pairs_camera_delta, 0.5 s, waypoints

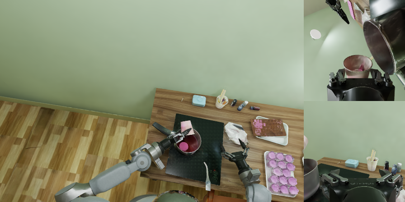R 415 209 1149, -18 -73 66, 98 -15 11, 102. L 186 152 1130, 82 -46 35, -31 17 94, 66. Camera 1288, 1 -47 -88

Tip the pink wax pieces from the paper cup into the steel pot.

L: position x=+0 y=+0 z=-3 rotation rx=-47.5 ry=+27.3 rz=-20.8 grip=-2
